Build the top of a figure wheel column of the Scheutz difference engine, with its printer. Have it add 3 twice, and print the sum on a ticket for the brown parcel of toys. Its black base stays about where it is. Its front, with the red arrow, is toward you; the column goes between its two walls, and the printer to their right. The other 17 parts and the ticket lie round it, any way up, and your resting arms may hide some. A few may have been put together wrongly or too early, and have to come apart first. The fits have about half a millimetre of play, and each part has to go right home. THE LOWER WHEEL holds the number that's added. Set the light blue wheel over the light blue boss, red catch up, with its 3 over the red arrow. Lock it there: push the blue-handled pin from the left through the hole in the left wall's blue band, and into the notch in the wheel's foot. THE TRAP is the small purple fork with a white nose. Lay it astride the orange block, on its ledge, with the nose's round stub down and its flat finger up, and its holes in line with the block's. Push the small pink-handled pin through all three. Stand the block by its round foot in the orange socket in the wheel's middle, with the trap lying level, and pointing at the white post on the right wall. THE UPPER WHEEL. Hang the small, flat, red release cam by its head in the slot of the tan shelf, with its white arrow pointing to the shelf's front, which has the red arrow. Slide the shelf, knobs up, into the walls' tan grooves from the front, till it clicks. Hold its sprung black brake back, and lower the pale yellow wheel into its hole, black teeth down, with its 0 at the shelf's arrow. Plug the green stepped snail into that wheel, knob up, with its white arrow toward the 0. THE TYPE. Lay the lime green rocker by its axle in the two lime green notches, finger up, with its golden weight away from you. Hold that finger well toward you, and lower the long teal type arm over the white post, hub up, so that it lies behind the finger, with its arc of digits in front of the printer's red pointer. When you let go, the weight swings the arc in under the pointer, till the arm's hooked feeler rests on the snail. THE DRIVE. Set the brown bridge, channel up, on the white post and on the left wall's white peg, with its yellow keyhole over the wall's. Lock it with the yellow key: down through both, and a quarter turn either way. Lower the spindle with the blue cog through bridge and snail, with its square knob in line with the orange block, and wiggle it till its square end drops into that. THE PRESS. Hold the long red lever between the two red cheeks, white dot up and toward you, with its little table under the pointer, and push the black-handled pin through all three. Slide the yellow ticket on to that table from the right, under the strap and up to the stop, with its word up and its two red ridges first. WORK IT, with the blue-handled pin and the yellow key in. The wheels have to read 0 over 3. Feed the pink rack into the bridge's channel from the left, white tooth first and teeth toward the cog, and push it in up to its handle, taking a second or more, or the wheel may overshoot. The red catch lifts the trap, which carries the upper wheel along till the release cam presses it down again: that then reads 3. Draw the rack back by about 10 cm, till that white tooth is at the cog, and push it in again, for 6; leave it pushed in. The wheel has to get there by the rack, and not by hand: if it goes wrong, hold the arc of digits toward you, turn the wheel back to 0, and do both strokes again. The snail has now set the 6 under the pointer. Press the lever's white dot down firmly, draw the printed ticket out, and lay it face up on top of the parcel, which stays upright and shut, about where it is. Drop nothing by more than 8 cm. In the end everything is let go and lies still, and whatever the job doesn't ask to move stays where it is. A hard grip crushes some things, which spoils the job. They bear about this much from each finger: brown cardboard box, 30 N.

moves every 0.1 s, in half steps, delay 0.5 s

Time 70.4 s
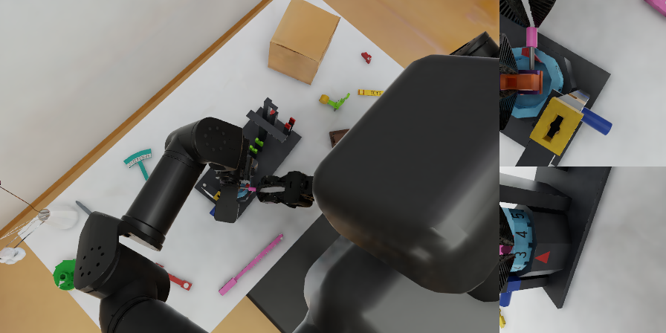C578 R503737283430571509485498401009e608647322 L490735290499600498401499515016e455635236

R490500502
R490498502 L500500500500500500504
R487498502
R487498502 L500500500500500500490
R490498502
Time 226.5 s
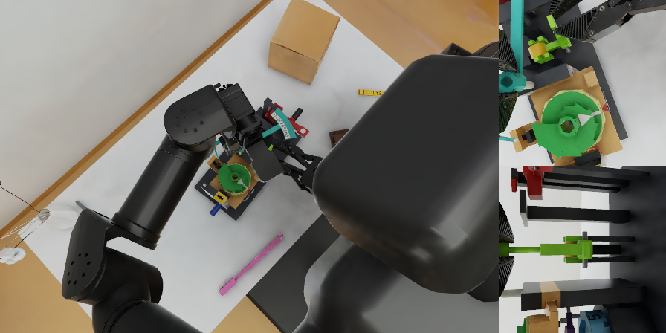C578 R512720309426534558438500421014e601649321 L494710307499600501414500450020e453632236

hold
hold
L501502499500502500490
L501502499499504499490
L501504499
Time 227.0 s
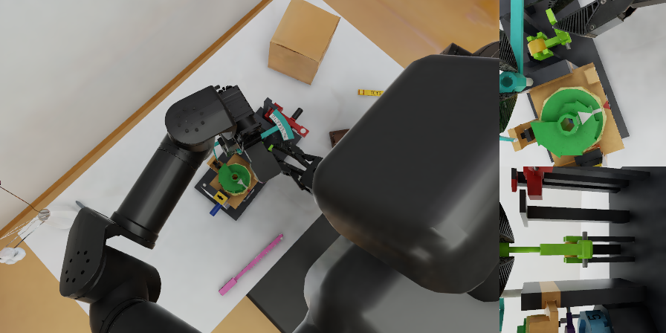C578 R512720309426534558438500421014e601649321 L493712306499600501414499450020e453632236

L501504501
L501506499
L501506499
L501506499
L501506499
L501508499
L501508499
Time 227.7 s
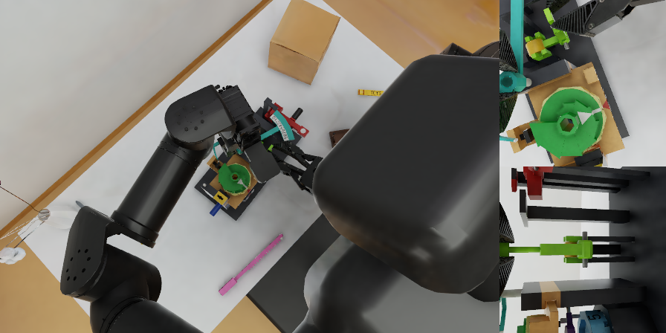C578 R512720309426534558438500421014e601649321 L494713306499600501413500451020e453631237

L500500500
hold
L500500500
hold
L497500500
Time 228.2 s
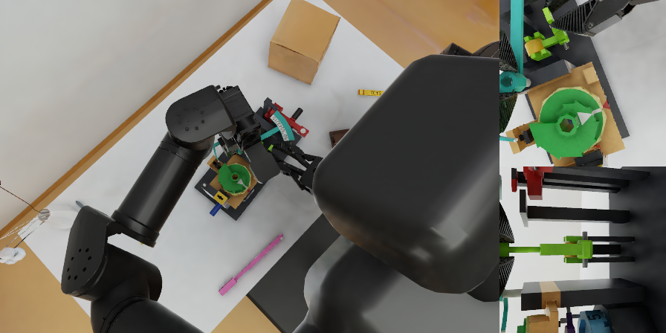C578 R512720309426534558438500421014e601649321 L494713306499600500413500451020e453632237

L496502501
L497502500
L496502496
L499502496
L500502494
L501502496
L503502497
L503502500
L504500501
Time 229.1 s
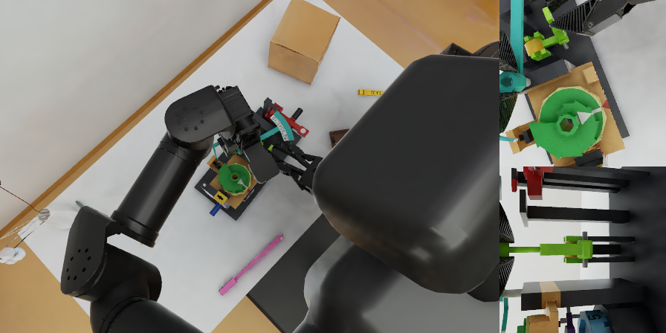C578 R512720309426534558438500421014e601649321 L493713306500600500413500451020e453632237

L501500501
L500502503
L497502503e494490506
L497500503e493488504
L496498501
L496498499
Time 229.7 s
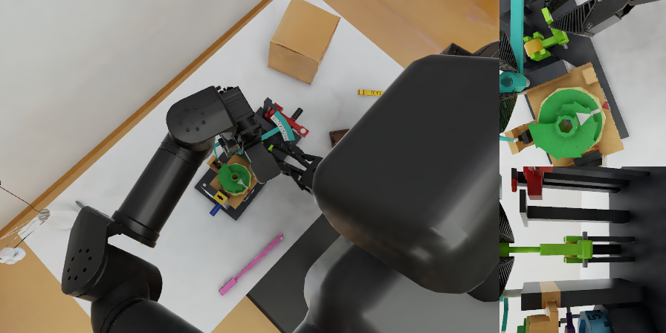C578 R512720309426534558438500421014e601649321 L494713306499600500413499451020e453631237

L497500500
L500500500
hold
hold
hold
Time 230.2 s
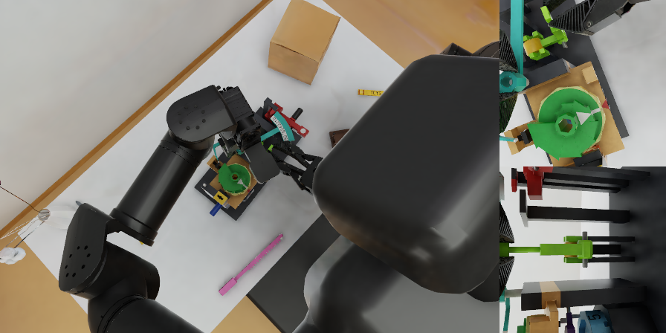C578 R512720309426534558438500421014e601649321 L494714306499600500413500451020e452631237

hold
L500502500
hold
L499506499
L499510499
L500514500
L500512500
L499512499
L499512499
L500514500
L500510500
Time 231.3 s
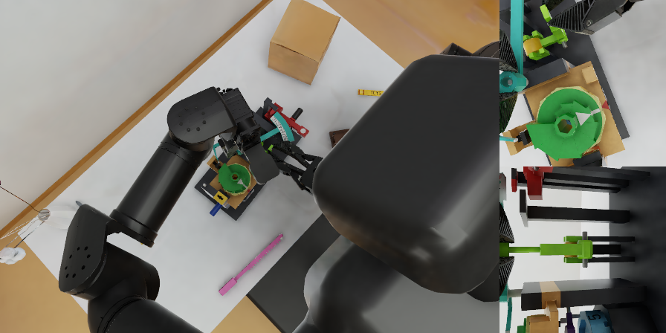C578 R512720309426534558438500421014e601649321 L494715306500600500413500451020e453631237

L499508499
L499508499
L500508500
L500508500
L500508500
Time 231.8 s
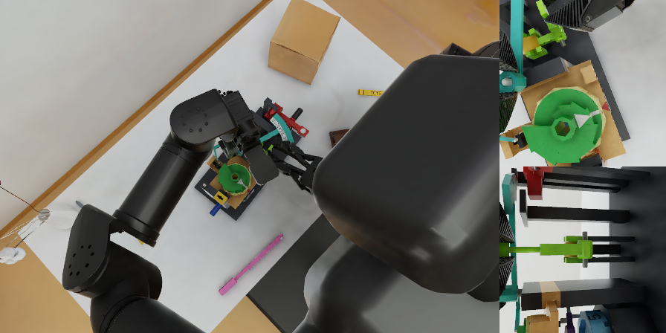C578 R512720309426534558438500421014e601649321 L494718306499600500413500451020e453632237

L499508499
L500500500
hold
hold
hold
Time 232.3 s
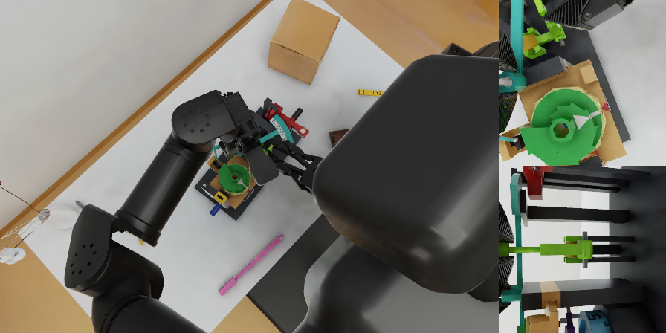C578 R512720309426534558438500421014e601649321 L494719306500600500413500451020e454632237

L500500500500500500514
L500500500500500500512
L500500500500500500510
hold
hold
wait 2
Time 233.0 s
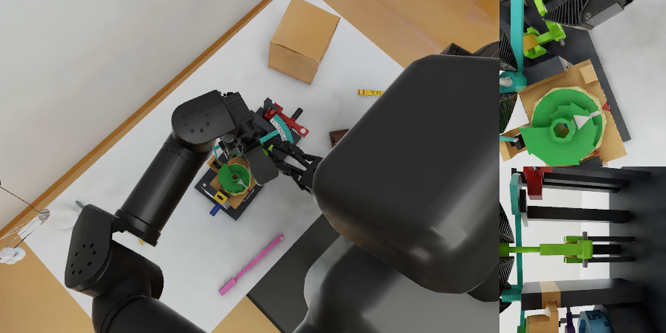C578 R512720309426534558438500421014e601649321 L494719306499600500413500451027e454632237

L500484500
L501468499
R493498504499500496490 L500452503
R487494510494500492490 L497444503
R482490513493500490490 L491464469
R480488515493500490490 L487488432
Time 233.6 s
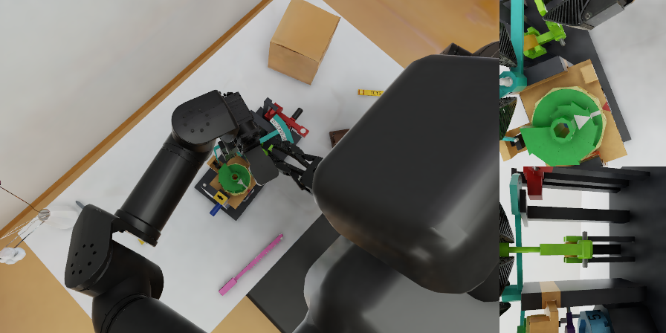C578 R512720309426534558438500421014e601648322 L494719306499600500413499451031e453631237

R487492510496500496514 L484502396
R494494506500498500512 L485500380
R508494494500500500510 L483502373
R518492490 L486504373
R529492481 L486520376
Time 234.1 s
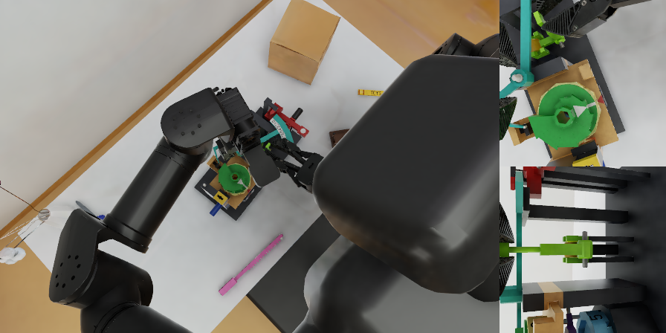C578 R509719310429543556438500422014e601647325 L492709299499600501413499451031e449629229

R538490478 L485534377
R553482512500492492516 L489558393
R565476548498484484516 L494576411
R589484580500476477512 L497568431
R605492584498470473500 L498554445
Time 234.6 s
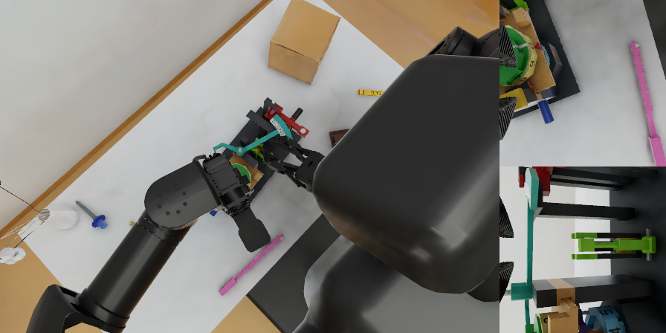C578 R511715308428541556438499421025e604643329 L487711270499600502413500451031e443627204

R623526571498464468500 L499528472
R625552554498462465500e580384515 L500510486
R628570543498460462500e562408502
R625572537496460463500
R622574537497462466500
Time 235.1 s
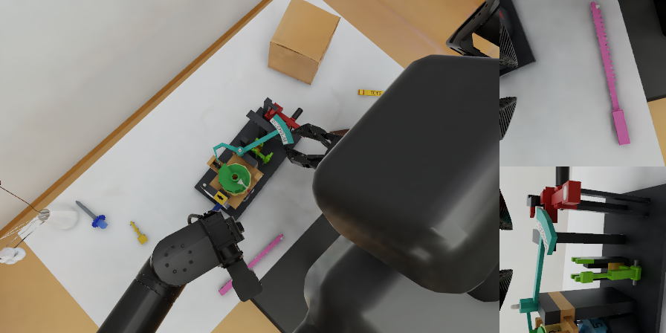C578 R528712316425554539455502411040e617627339 L485726251499600501413500451031e443624188

R621574536497464466500
R614576532498470470500
R604576531500474477500
R558570514500484486500
R516562504500494492500
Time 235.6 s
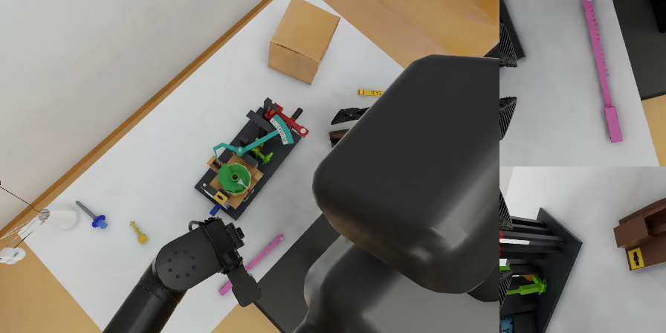C578 R558728322436577506495503400041e631605343 L485727249499600501413500451031e444624186

R497536494
R501514499
R504504501
R504502501
hold
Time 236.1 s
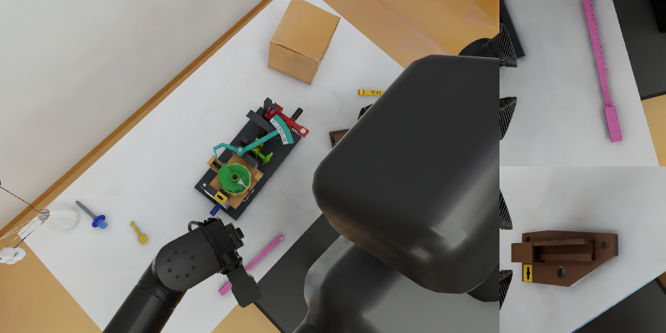C578 R577746326450586493515501401041e630606344 L485727249499600500413500451031e444624186

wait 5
R496508499
R491516497
R489518497
R490516499
R492508500500500503500
R492508500
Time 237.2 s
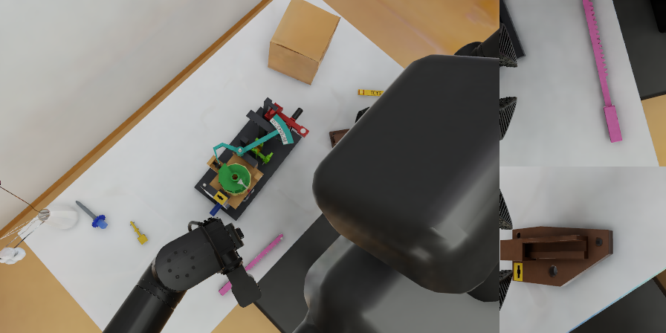C578 R577748326451587493515500401041e628609344 L485727249499600500413500451031e444624186

R492510500
R489510500
R489508503
R490508502
R490508502
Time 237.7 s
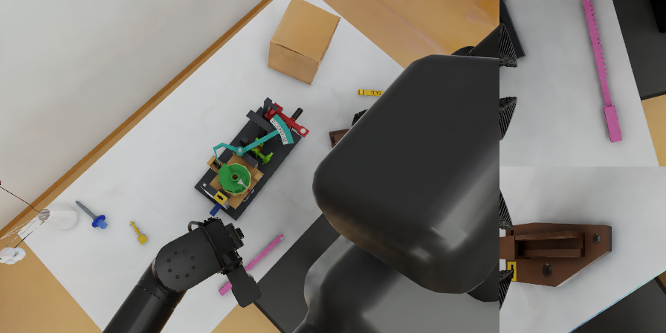C578 R576751325451587492515500401041e626612344 L485727249499600500413500451031e444624186

R492506500
R490506502
R490506502
R492504503
R493504502
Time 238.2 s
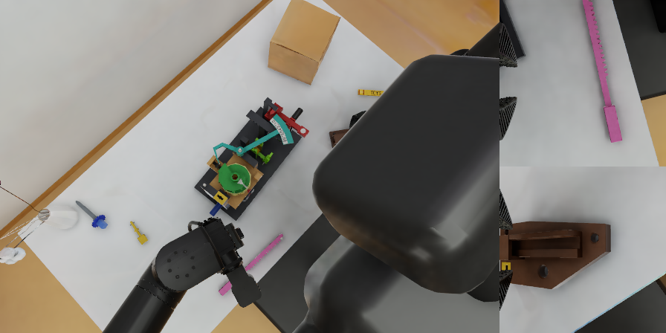C578 R574754325451587492516500401041e624615344 L485727249499600500413500451031e444624186

R493506502
R490506502
R490506502
R490506502
R492506500
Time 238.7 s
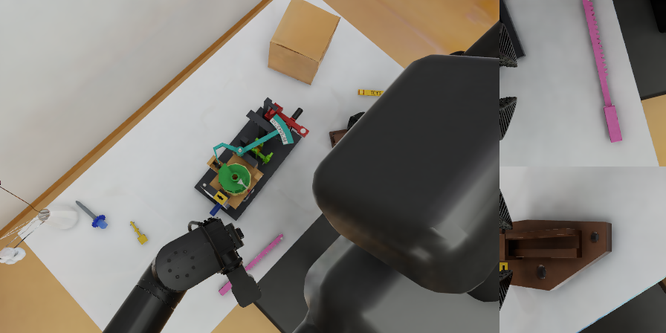C578 R573756325451587492516500401041e623617343 L485727249499600500413500451031e444624186

R493504502499498501467
R494500503499498501467
R496498504501500501476
R494498503501500501483
R496498501500500500483
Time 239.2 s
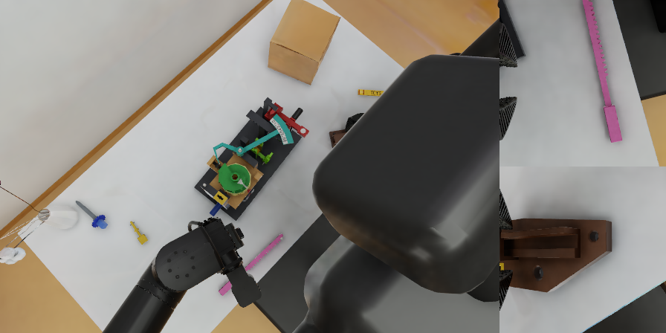C578 R572757325451587492516500401041e622618343 L485727249499600500413500451031e444624186

R496498501500500500483
R497498503
R499500504
hold
hold
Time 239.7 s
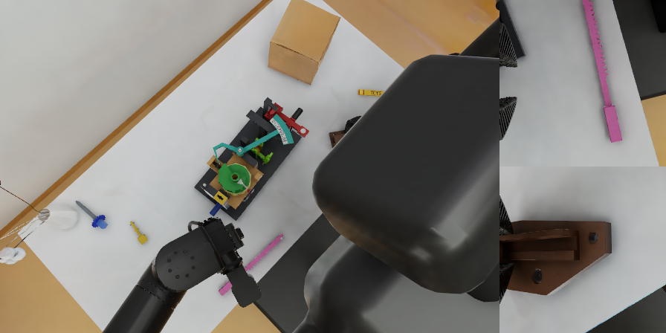C578 R572758325451587492516500401026e622618343 L485727249499600500413500451031e444624186

hold
R499472501 L482500499
R499444499 L463500498
R467428477500496500490 L434498500
R438426452500490500490 L418498499
R407420432499484504490 L408496497
R403424431500482503490 L408496497
R397424428500480503490 L425496500
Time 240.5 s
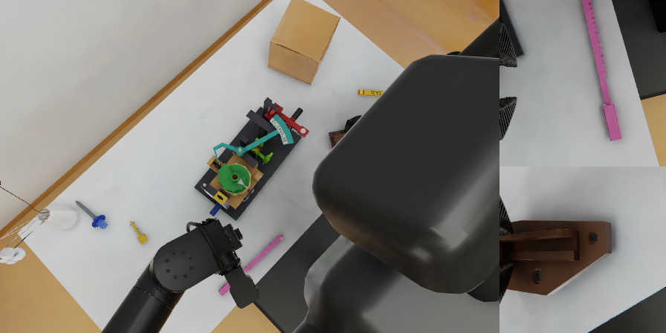C578 R571752324450586492516500401026e623615344 L482728248500600500413500451031e443622186

R395424424499476504490 L441498501
R392424421499474504490 L470498502
R394426423499472504490e447530515 L486498503
R392424421500472506490e432538515 L497498503
R398426416499472504490 L497498503
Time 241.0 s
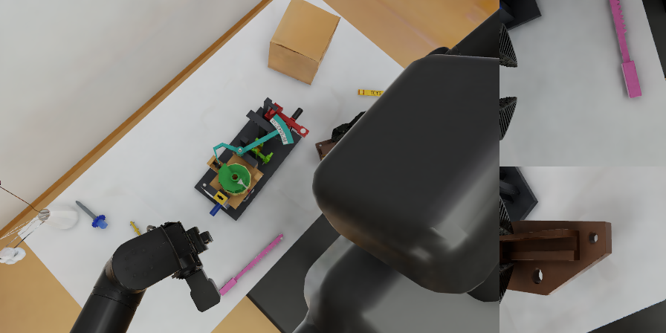C578 R553735309454588485530500405026e623608347 L462727246500600500413500451031e441616183

R398424413497470503490 L499498504
R391422420499470504490
R385424426500472506490
R381428433500472506490
R372444466500474506490
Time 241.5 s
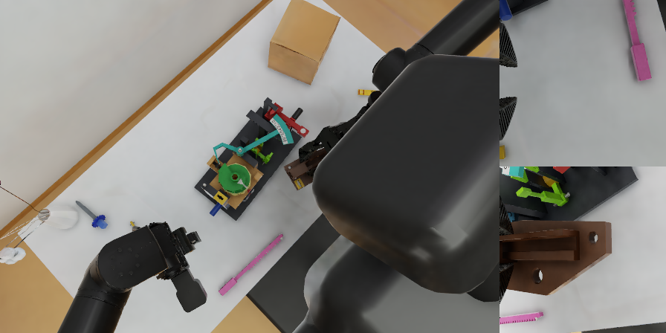C578 R530717290459588475551499414026e607614351 L458727246500600500413500451031e440614183

R363458496500476506490
R373486542503482503490
R387506566503484503490
R430532558504492501490
R462546533503496500490
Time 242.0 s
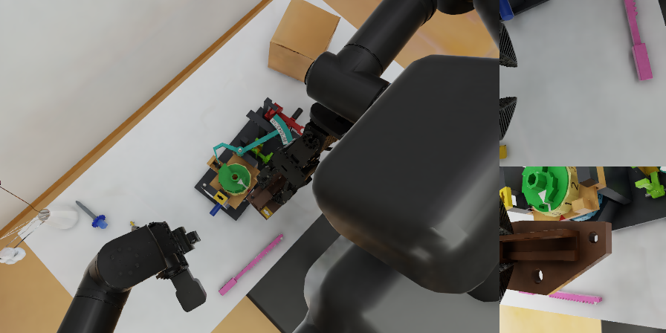C578 R503701273466587464571498429026e577618353 L458727247499600500413500451031e440614183

R492532506
R501514499
R504504493
R506502494
R506502494
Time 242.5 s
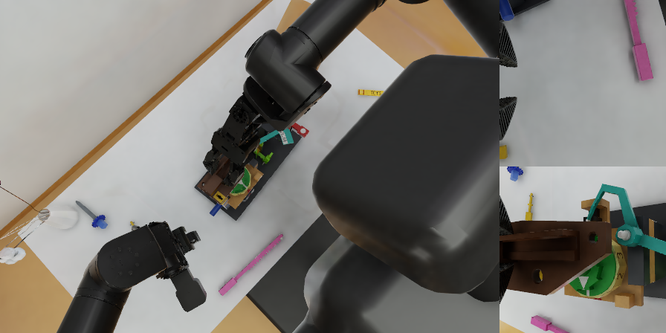C578 R479704285468586461578501438026e561613352 L458727247499600500413500451031e440614183

R506502494
R504502496
hold
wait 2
R500504500
R501508501
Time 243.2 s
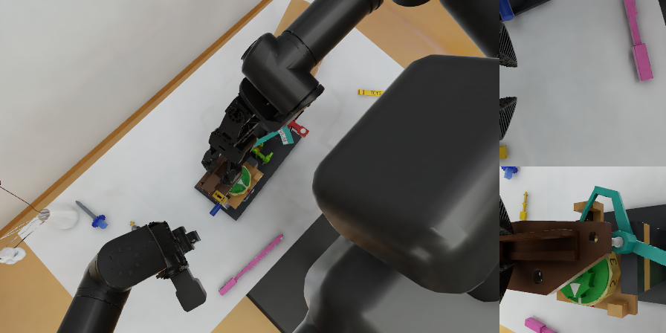C578 R479705285469587461578501438026e560613352 L458727247499600500413500451031e440614183

R500510503500502500490
R500508503
R499508504
R497510506
R499510504
R500510503
R499506501
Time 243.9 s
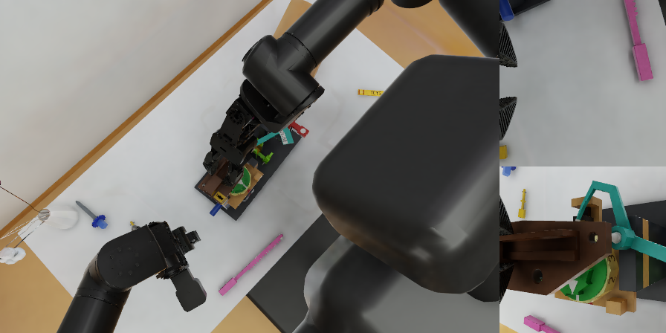C578 R480707284469587461578500438026e561614351 L458727247499600500413500451031e440614183

hold
hold
hold
hold
hold
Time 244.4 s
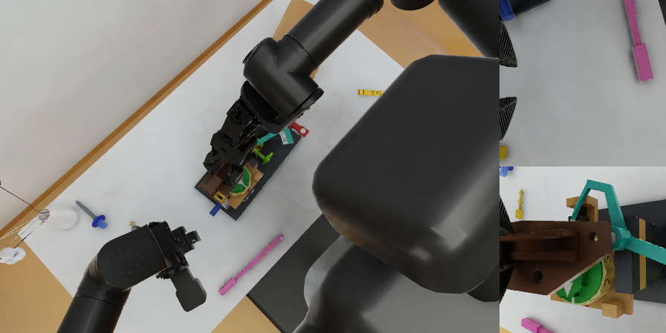C578 R480709285469587461578500438026e561615351 L458727247499600500413500451031e440614183

hold
hold
R499500501501502501490
R500500503
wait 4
R499502501
R499504501
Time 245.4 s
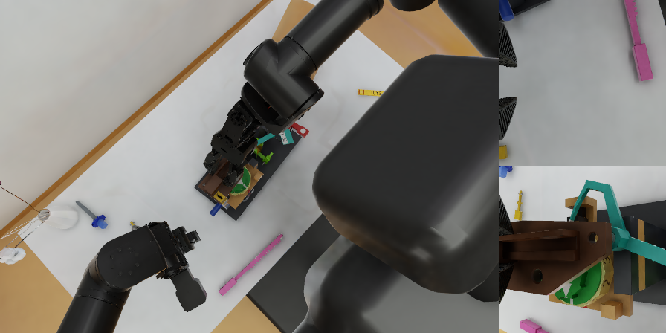C578 R480709285468587462578501437026e561615351 L458727247499600500413500451031e440614183

R499506501
R500508500
R500508500
R501508499
R501510499
R501510499
R500512500
R501512501
R501510501
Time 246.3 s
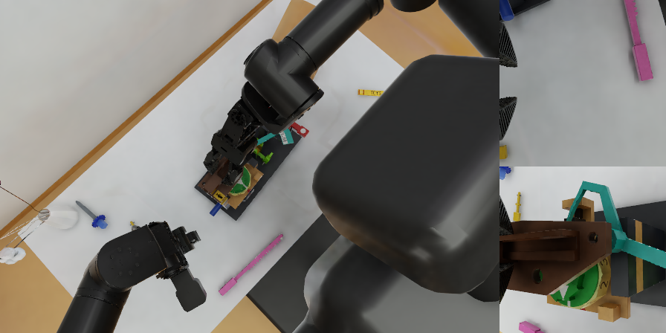C578 R479710285468586462577501437026e561616351 L458727247499600500413500451031e440614183

R501510501
R501510501
R504510501
R506510503
R504508501
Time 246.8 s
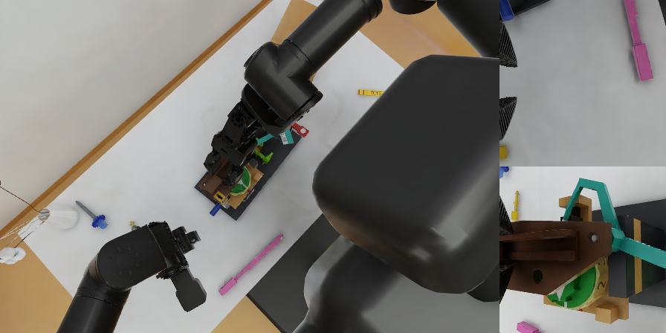C578 R479712285468586461578501437026e561616350 L458727247499600500413500451031e440614183

R504508501
R504508501
R504508501
R504508501
R504508501
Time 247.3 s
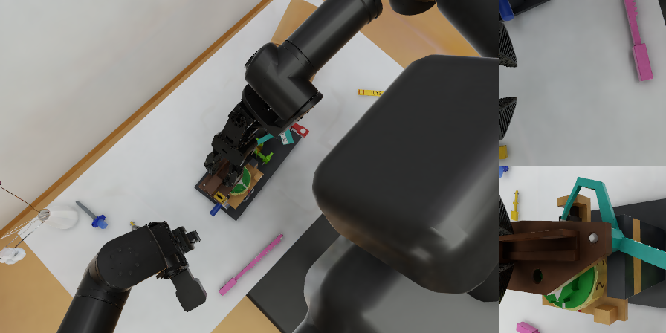C578 R479712285468586461578501437026e561617350 L458727247499600500413500451031e440614183

R504508501
R504508501
R501504501
R499500501500502500490
R499500501500502500514
R500500503500500500512
R500500503500500500509
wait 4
R504488507
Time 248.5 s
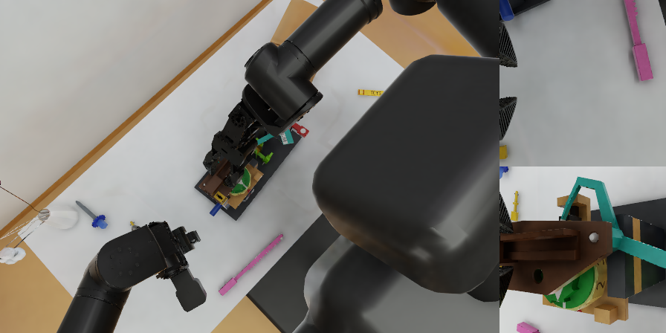C578 R479712285467586461577501436036e562616351 L458727247499600500413500451031e440614183

R510474513
R513458521
R516450524
R530456540500518506489
R545464554500534511489
R562474560497550511492
R565476557496560513500
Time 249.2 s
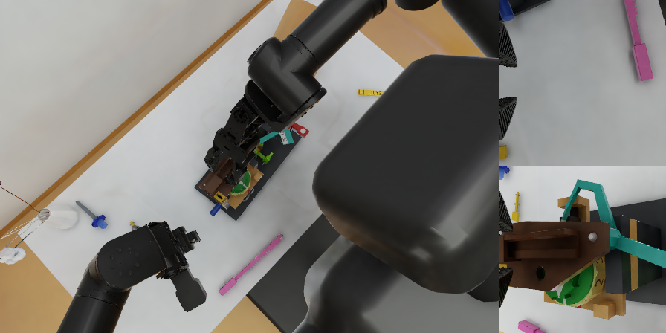C578 R482708287468586461577500436036e566615353 L458727247499600500413500451031e440614183

R571504535496562513500
R575530514496562513500
R580548489492560511500
R577556480492560511500
R579564473493560510500
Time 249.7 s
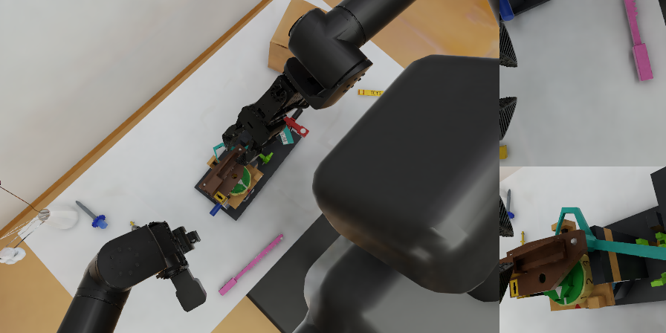C578 R491698301447582476551508414026e587613355 L458727247499600500413500451031e440614183

R577566469492560509500
R576570462490560510500
R574570460492560511500
R577582460492554511500
R574586463493550510500e522572388
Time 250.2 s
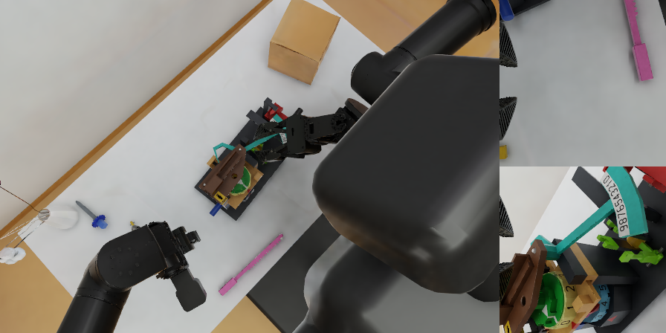C578 R506706305430569517487510401026e610625344 L458727247499600500413500451031e440614183

R536574482494532503500e506550422
R497556497494512500500
R482522510
R493506504
R496500499
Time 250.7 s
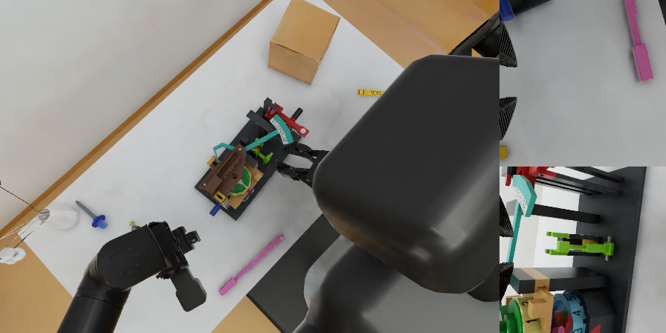C578 R521721302436561547442503419026e615639328 L458727247499600500413500451031e440614183

hold
R496500499
R496500499
hold
hold
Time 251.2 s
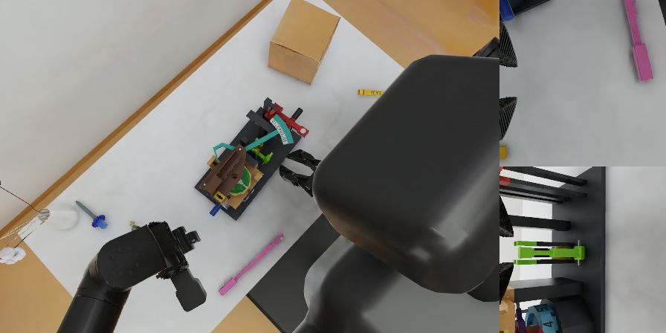C578 R521729302439562549438501422026e615645320 L458727247499600500413500451031e440614183

hold
R493504504
R487510507
R485510510
R486510509
R489510509
R490510507499500499500
R492508506
R490506507
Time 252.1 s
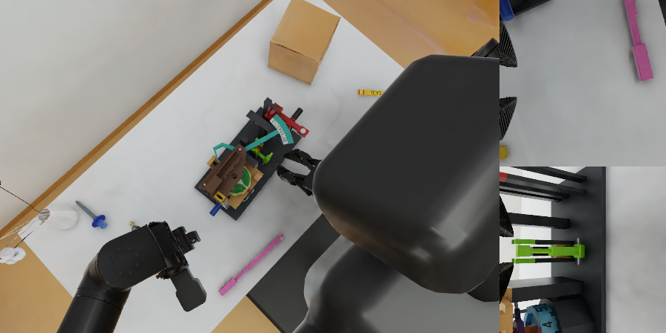C578 R519730303439563549438501422026e614645320 L458727247499600500413500451031e440614183

R493508504
R493506504
R494506503
R496506504
R496506504
